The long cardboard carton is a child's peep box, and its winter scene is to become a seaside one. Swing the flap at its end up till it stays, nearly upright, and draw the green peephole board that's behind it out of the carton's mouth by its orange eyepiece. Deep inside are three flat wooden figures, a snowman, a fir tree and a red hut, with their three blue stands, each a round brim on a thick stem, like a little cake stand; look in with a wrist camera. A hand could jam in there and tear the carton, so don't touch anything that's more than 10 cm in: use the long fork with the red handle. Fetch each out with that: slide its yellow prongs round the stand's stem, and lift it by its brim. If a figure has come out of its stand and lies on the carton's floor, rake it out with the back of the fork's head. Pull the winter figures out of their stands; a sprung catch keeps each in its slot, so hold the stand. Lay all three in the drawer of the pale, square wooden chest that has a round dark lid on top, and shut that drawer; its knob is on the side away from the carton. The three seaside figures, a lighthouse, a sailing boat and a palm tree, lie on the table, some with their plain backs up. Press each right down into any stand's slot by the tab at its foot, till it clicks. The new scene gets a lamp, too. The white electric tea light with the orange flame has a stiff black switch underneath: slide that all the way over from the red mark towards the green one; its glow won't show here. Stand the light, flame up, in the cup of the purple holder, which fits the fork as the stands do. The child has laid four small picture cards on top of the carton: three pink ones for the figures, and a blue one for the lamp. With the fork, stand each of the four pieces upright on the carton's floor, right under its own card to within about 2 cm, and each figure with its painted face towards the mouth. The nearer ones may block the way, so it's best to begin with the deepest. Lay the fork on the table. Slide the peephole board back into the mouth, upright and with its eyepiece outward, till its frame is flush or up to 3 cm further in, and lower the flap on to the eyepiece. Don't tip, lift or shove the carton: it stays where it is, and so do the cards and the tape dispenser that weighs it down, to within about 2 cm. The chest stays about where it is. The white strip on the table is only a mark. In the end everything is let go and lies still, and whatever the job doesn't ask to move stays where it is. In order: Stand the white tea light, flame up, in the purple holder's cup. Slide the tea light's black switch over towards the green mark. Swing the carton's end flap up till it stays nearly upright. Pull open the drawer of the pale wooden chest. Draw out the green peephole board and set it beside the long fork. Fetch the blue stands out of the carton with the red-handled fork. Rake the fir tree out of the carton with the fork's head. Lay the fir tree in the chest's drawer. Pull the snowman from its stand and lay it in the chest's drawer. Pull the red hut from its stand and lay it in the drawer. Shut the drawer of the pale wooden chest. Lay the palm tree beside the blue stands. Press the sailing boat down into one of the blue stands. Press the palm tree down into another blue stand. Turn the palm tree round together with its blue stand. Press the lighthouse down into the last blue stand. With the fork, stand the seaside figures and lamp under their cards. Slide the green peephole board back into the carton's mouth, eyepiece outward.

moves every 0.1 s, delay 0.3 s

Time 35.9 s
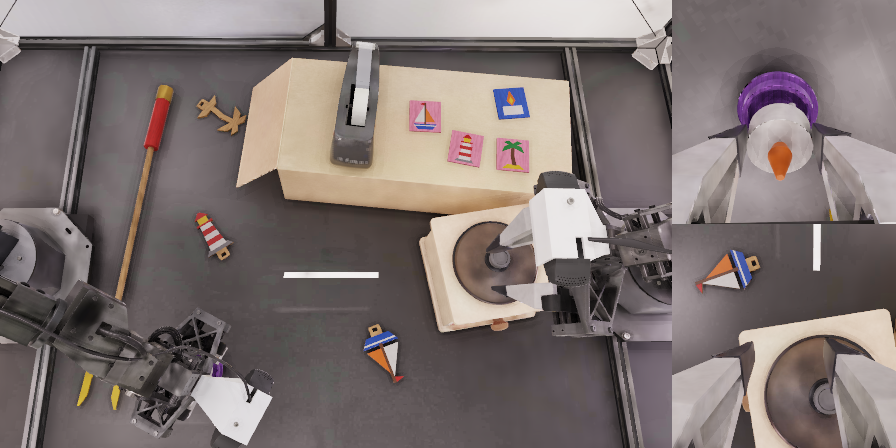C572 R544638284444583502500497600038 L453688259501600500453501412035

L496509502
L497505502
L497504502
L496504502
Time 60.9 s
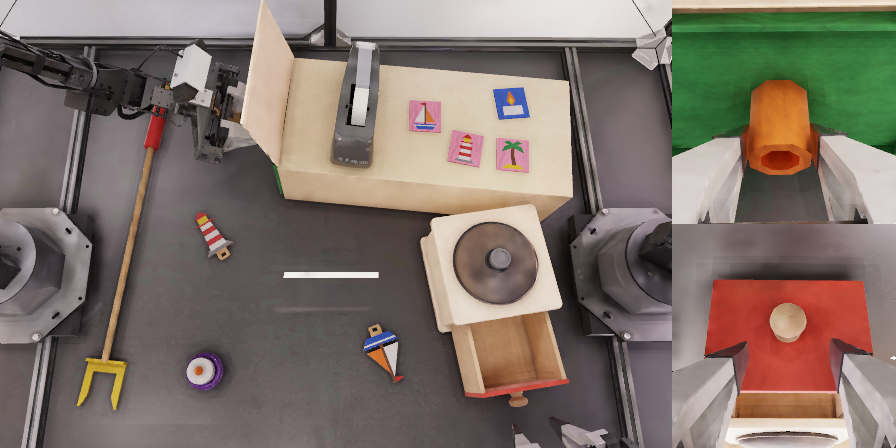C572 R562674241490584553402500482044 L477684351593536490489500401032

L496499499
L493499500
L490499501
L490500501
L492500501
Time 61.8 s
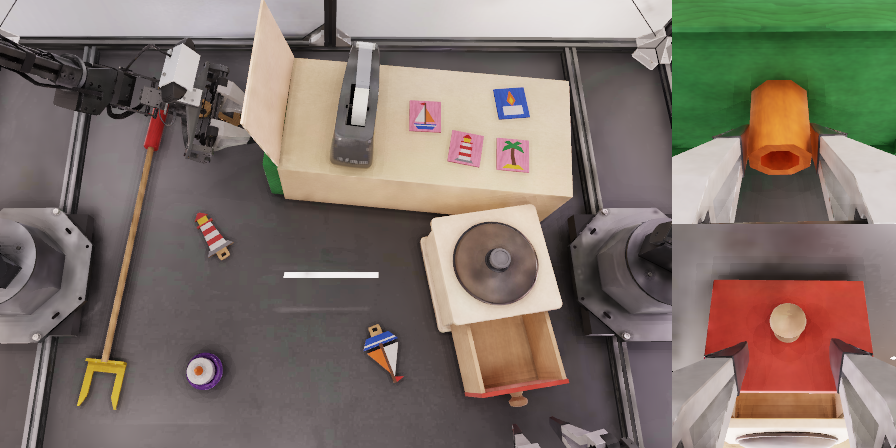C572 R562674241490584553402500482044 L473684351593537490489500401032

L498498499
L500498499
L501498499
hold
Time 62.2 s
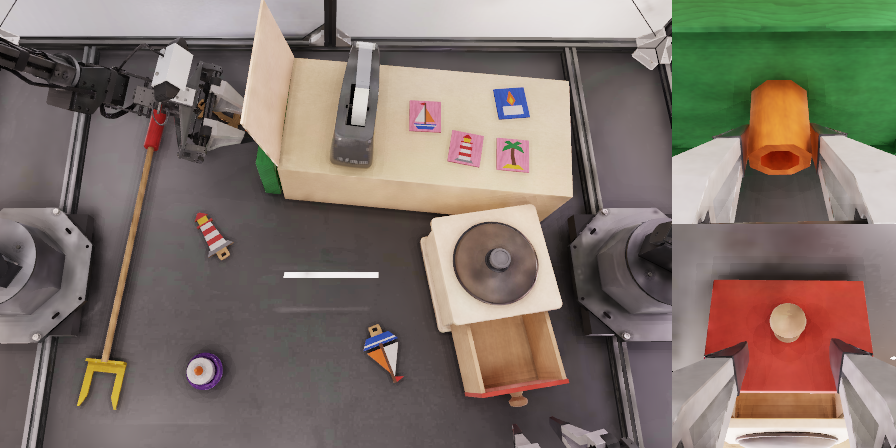C572 R562674241490584553402500482044 L471684351592537490489500401032

hold
hold
hold
L500498499
L500499500
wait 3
L490499501
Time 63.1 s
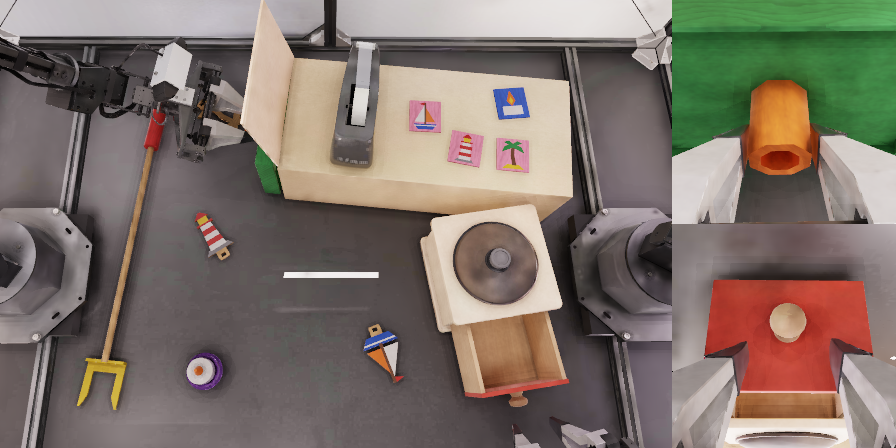C572 R562674241490584553402500482044 L471684351593536490489501401032

L480498501
L467487503
L459478503
L461474484501504500490
L466477465502508500490
L476481446502512499490
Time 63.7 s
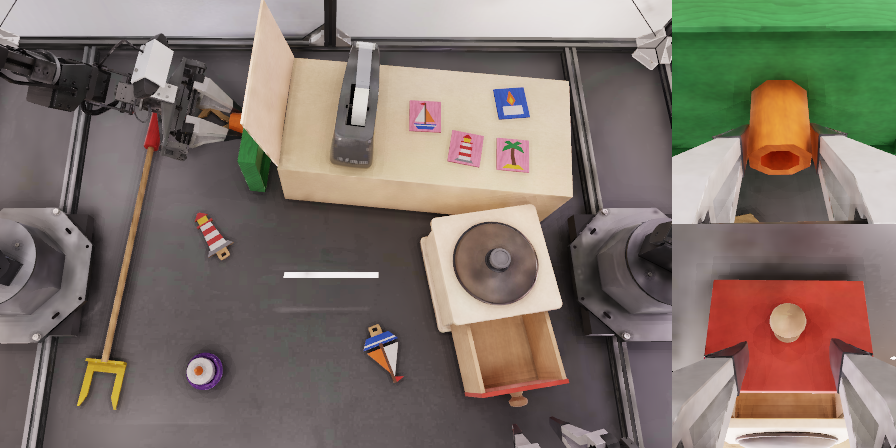C572 R562674241490584553402500482044 L465682352593536490489501401032

L483484439501514499490
L488486437500515498490
L492487436500517497490
L496487434500518496490
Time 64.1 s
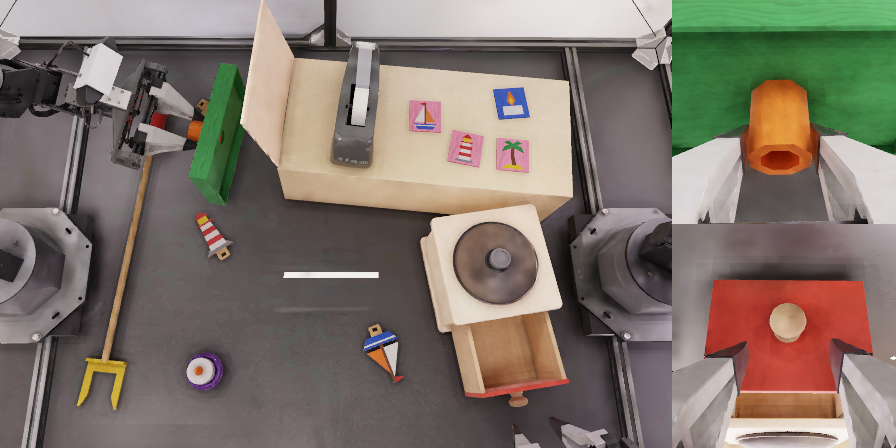C572 R562674241490584553402500482044 L452672340592536482479505402032

L498488432499519496490
L498489431498521496490
L498489433498521496490
L497490433498522496490
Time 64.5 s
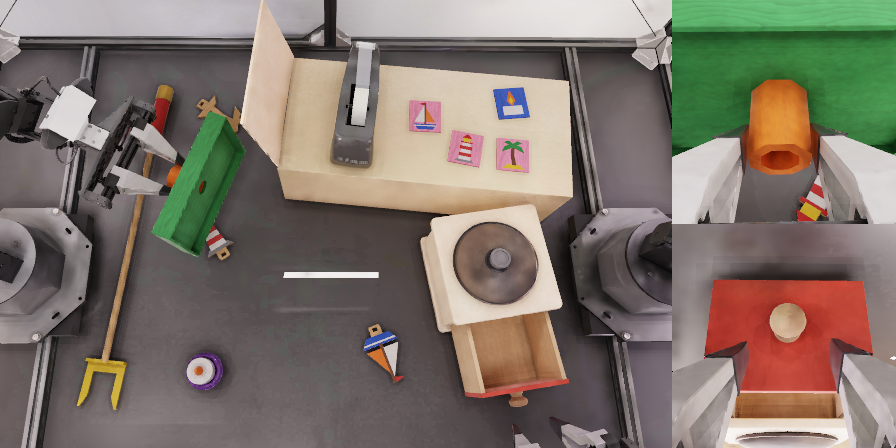C572 R562674241490584553402500482044 L449666318588532466462508408032

L496491433497523496490
L493492433496524497490
L490494433496524497490
L487496435497524498490
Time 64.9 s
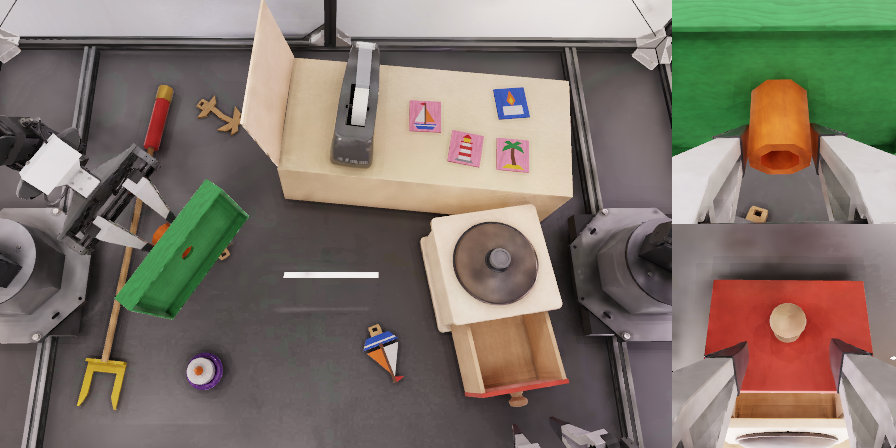C572 R562674241490584553402500482044 L447662295578527444440511421032

L484499435497525499490
L480504437498526501490
L478509438499526503490
L476517441501525506490
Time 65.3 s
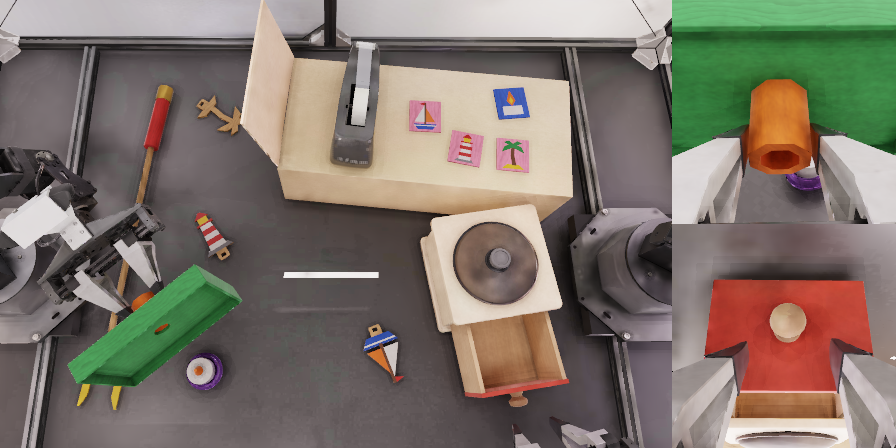C572 R562674241490584553402500482044 L443659272560523423420514442032

L475524443503524508490
L475534449506522510490
L478540453508521511490
L483544466508516510490
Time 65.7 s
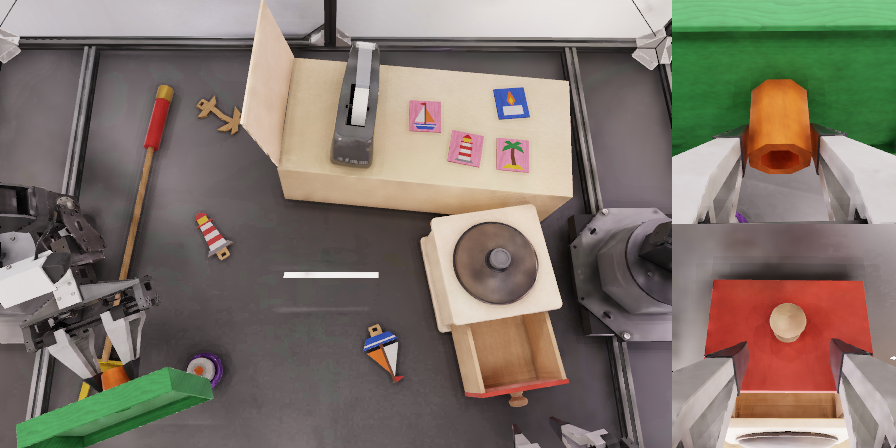C572 R562674241490584553402500482044 L436660252536523410407514467032

L488546475507511508490
L496537488504505505490
L499529494502502503490
L501521498
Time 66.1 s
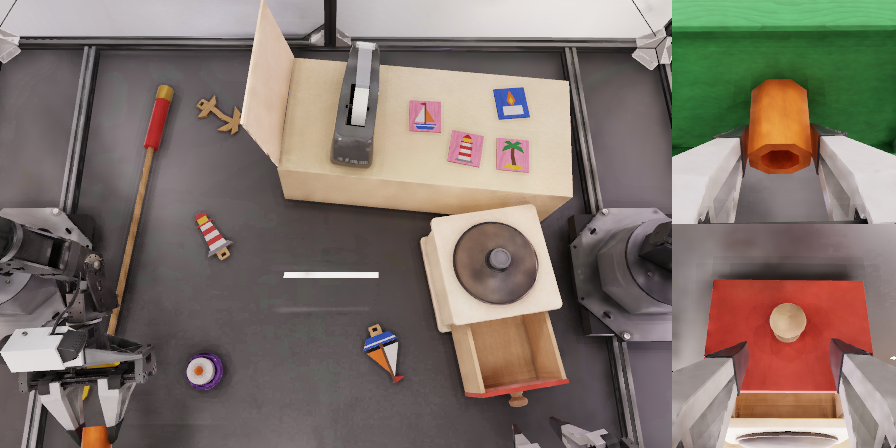C572 R562674241490584553402500482044 L426674235507533406400504494032

L500517498
L500512499
L499508498
L499505498
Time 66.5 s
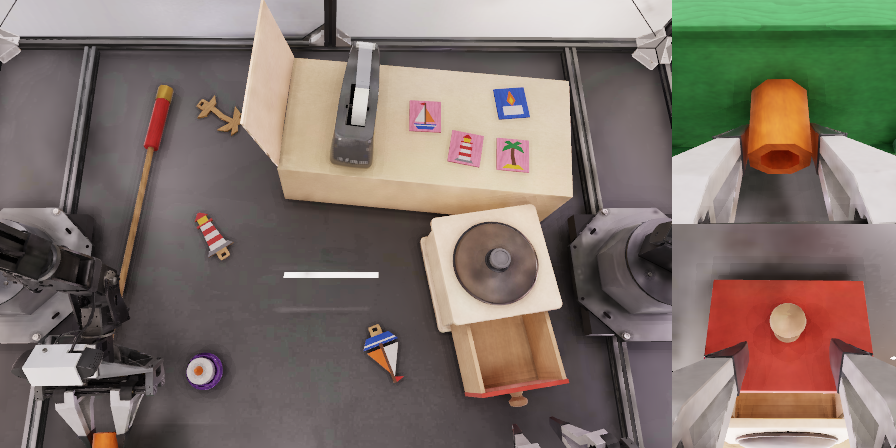C572 R562674241490584553402500482044 L425683233504536407400503496032

L499504498
L498503498
L498503499
L498503499
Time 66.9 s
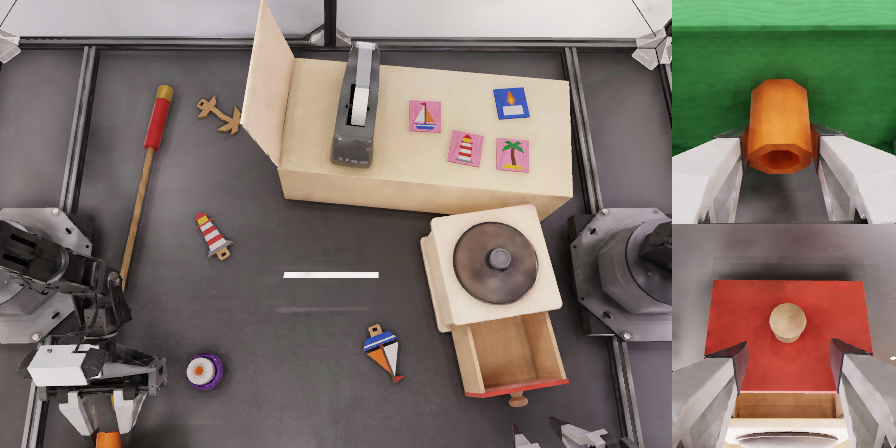C572 R562674241490584553402500482044 L426684233505536407400502496032

L499503499
L499503499
L499503499
L499503499
L498503499
L499503499
L498503499
L498503499
L498503499
L498503499
L499503499
L499503499
L498503499
L499503500
L499503500
L498503499
L498503499
L498503499
L498503499501501502525
L498503499501501502525
L499503500501501501519
